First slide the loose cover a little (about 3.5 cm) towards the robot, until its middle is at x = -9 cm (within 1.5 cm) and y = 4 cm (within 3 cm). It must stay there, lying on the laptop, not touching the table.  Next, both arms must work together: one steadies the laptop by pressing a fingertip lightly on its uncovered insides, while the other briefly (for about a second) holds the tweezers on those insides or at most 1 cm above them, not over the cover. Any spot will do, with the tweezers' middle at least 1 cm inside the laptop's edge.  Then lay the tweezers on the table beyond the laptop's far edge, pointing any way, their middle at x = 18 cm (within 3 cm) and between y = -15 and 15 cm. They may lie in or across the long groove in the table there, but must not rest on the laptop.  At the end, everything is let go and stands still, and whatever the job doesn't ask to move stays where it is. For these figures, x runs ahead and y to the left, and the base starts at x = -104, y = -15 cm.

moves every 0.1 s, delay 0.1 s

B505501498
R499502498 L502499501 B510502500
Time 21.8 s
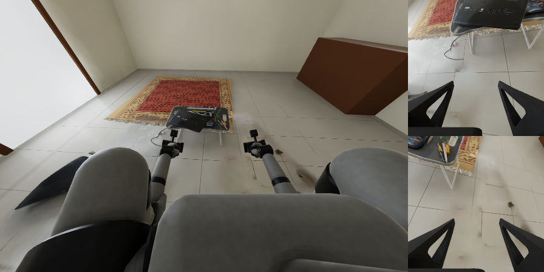C545 R590658386514567573597477503089e579604269 L450659385490567573598519496089e459604269

R499502498 B515503500
R499502498 B518504500
R499502498 B519504500
R499502498 B519504500
R498502499 B519504500
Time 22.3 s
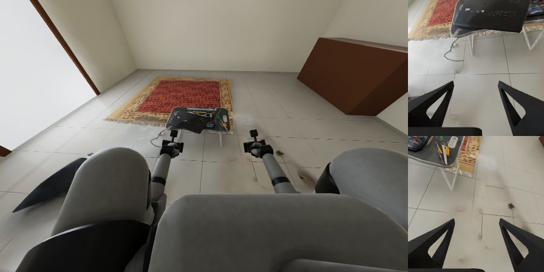C545 R590658386514567573597477503089e579604269 L450659385490567573598519496089e459604269

R498502499 B519504500
R499501499 B519504500
B519504500
R499502499 B519504500
B519504500
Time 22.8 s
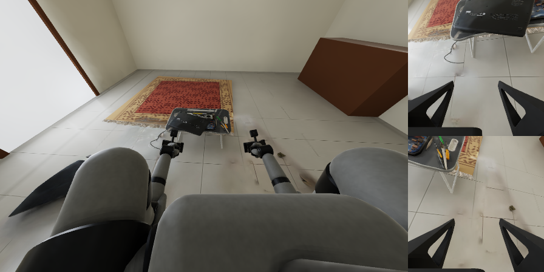C545 R590658386514567573597477503089e579604269 L450659385490567573598519496089e459604269

R499501499 B519504500
B519504500
R499502499 B519504500
R499502499 B519504500
B519504500
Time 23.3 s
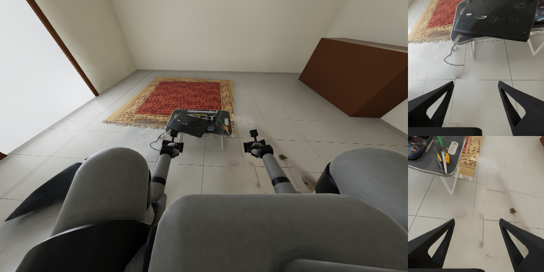C545 R590658386514567573597477503089e579604269 L450659385490567573598519496089e459604269

B519504500
B519504499
B519504500
B519504500
B519504500
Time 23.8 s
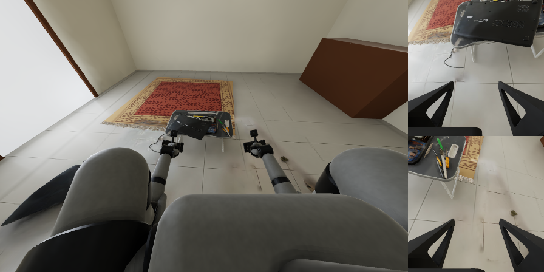C545 R590658386514567573597477503089e579604269 L450659385490567573598519496089e459604269

B518504500
B518504500
B518504500
B519504500
B519504500
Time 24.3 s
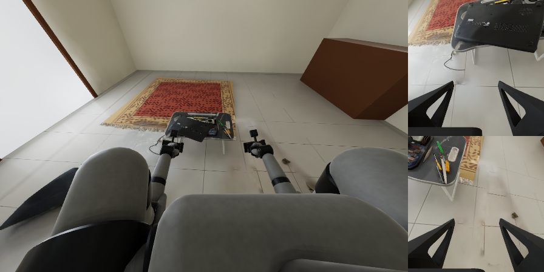C545 R590658386514567573597477503089e579604269 L450659385490567573598519497089e459604269

B519504500
B519504500
B519504500
B519504500
B519504500
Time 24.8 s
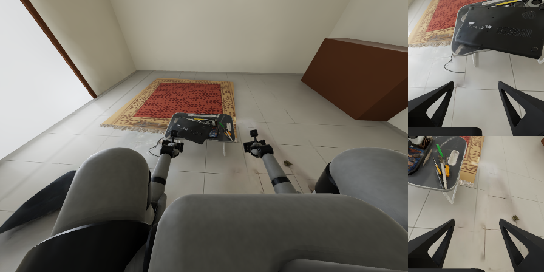C545 R590658386514567573597477503089e579604269 L450659385490567573598519497089e459604269

B519504500
B519504500
B519505500
B519505500
B519504500
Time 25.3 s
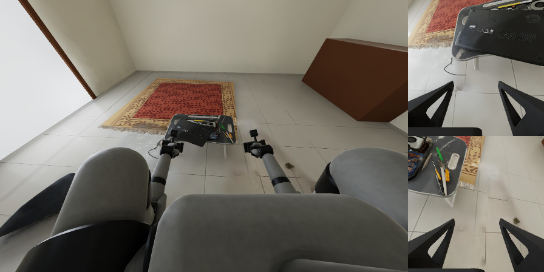C545 R590658386514567573597477503089e579604269 L450659385490567573598519497089e459604269

B519504500
B519504500
B519504500
B519504500
B519504500
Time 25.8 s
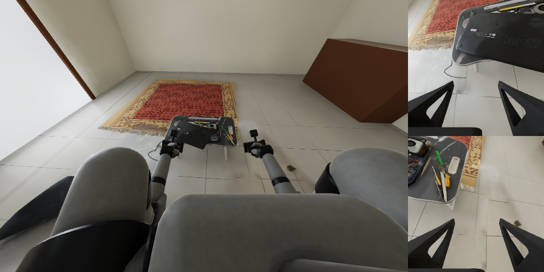C545 R590658386514567573597477503089e579604269 L450659385490567573598519497089e459604269

B519504500
B519504500
B519504500
B519504500
B519504500
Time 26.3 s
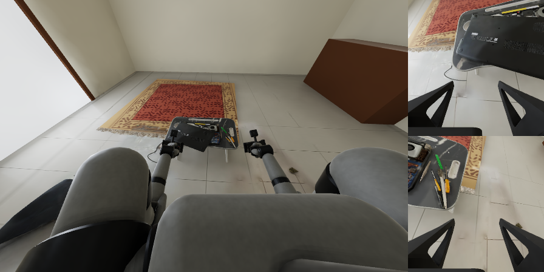C545 R590658386514567573597477503089e579604269 L450659385490567573598519497089e459604269

B519504500
B519504500
B519504500
B519504500
B519504500
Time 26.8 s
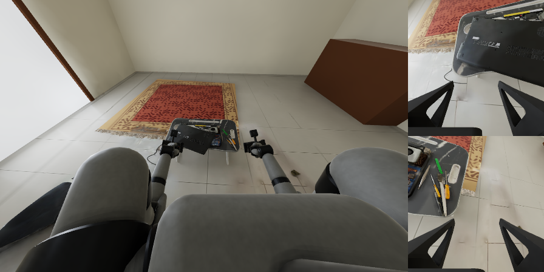C545 R590658386514567573597477503089e579604269 L450659385490567573598519497089e459604269

B519504500
B519504500
B519504500
B519504500
B519504500
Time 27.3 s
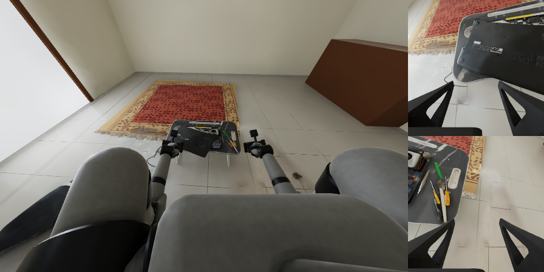C545 R590658386514567573597477503089e579604269 L450659385490567573598519497089e459604269

B519505500
B519505500
B519504500
B519504500
B519504500
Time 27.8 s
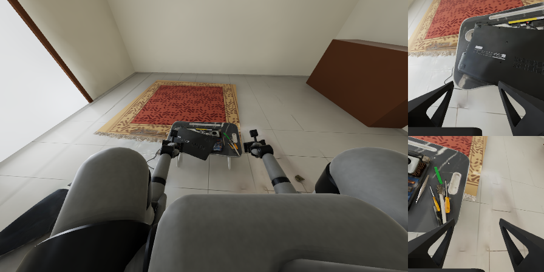C545 R590658386514567573597477503089e579604269 L450659385490567573598519497089e459604269

B519504500
B519504500
B519504500
B519504500
B519504500
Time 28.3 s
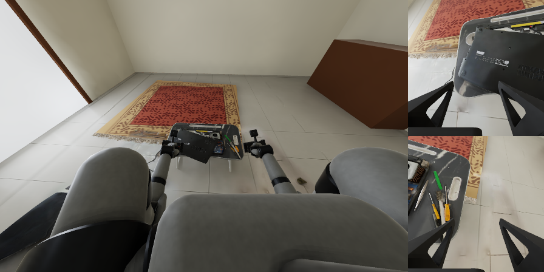C545 R590658386514567573597477503089e579604269 L450659385490567573598519497089e459604269

B519504500
B519504500
B519504500
B519504500
B519504500
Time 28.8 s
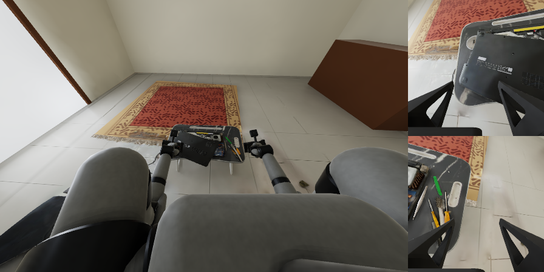C545 R590658386514567573597477503089e579604269 L450659385490567573598519497089e459604269

B519504500
B519504500
B519504500
B518504500
B518504500
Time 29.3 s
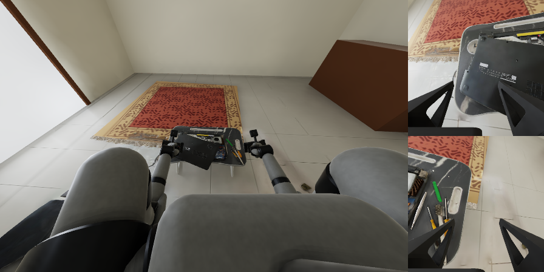C545 R590658386514567573597477503089e579604269 L450659385490567573598519497089e459604269

B518504500
B519504500
B519504500
B519504500
B519505500
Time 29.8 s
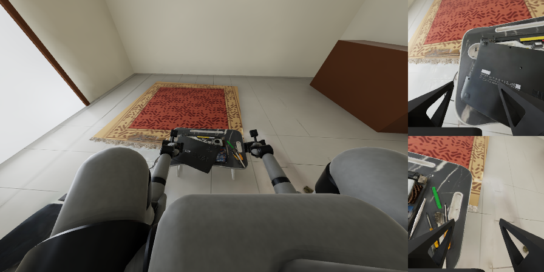C545 R590658386514567573597477503089e579604269 L450659385490567573598519497089e459604269

B519505500
B519504500
B519504500
B519504500
B519504500
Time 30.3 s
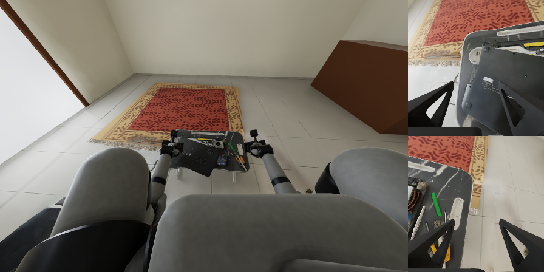C545 R590658386514567573597477503089e579604269 L450659385490567573598519497089e459604269

B519504500
B519504500
B519504500
B519504500
B519504500
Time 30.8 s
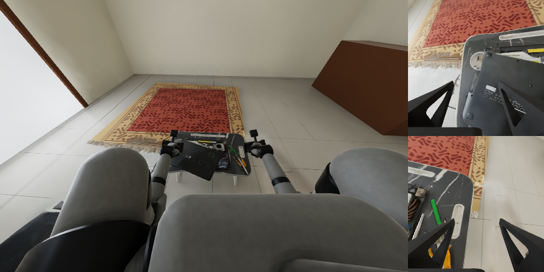C545 R590658386514567573597477503089e579604269 L450659385490567573598519497089e459604269

B519504500
B519504500
B519504500
B519504500
B519504500
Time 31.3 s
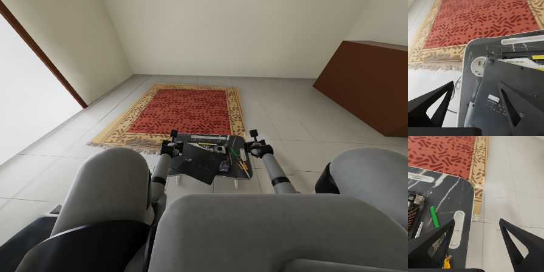C545 R590658386514567573597477503089e579604269 L450659385490567573598519497089e459604269

B519504500
B519504500
B519504500
B519504500
B519504500
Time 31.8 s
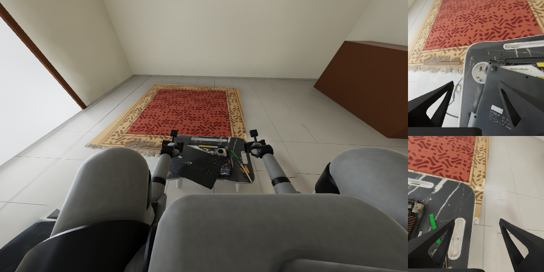C545 R590658386514567573597477503089e579604269 L450659385490567573598519497089e459604269

B519504500
B519504500
B519504500
B519505500
B519505500
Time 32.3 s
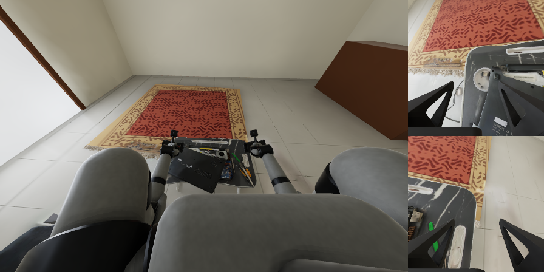C545 R590658386514567573597477503089e579604269 L450659385490567573598519497089e459604269

B519504500
B519504500
B519504500
B519504500
B519504500
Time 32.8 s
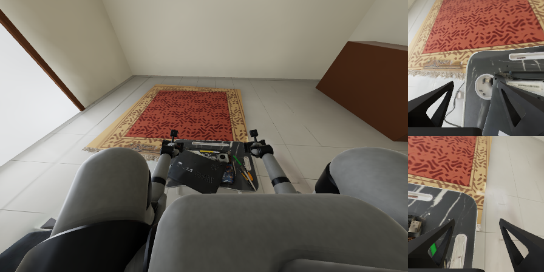C545 R590658386514567573597477503089e579604269 L450659385490567573598519497089e459604269

B519504500
B519504500
B519504500
B519504500
B519504500
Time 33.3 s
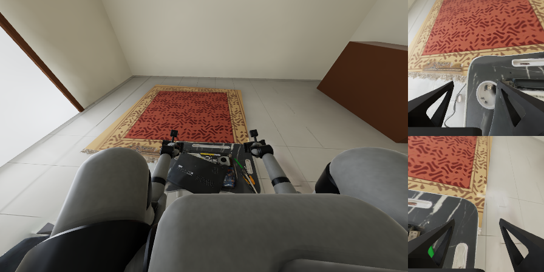C545 R590658386514567573597477503089e579604269 L450659385490567573598519497089e459604269

B519504500
B519504500
B519504500
B519504500
B518504500
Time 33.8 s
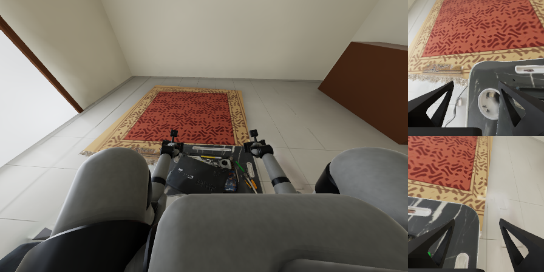C545 R590658386514567573597477503089e579604269 L450659385490567573598519497089e459604269

B518504500
B518504500
B519504500
B519504500
B519504500
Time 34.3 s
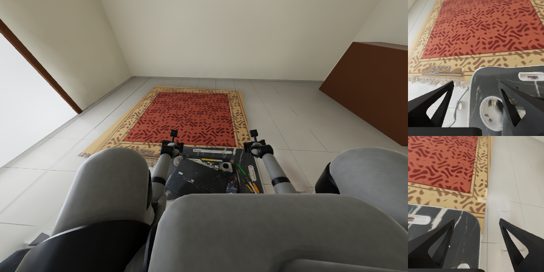C545 R590658386514567573597477503089e579604269 L450659385490567573598519497089e459604269

B519504500
B519504500
B519504500
B519505500
B519505500
